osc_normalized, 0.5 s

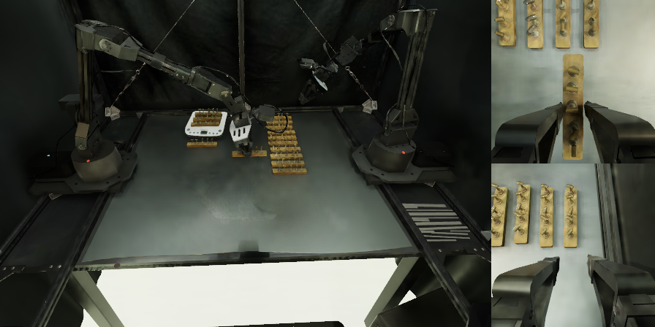R 363 -251 89, 2 64 -77, 100 -3 0, 27. L 25 -9 68, 0 -33 -94, -100 3 -1, 22. Camera -696 24 588, 79 -3 -62, -4 -100 -1

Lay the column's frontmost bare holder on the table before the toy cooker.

[0.000, 0.000, 0.000, 0.000, 0.000, 0.000, 0.01, 0.216, 0.380, 0.000, 0.006, 0.003, -0.006, 1.00]
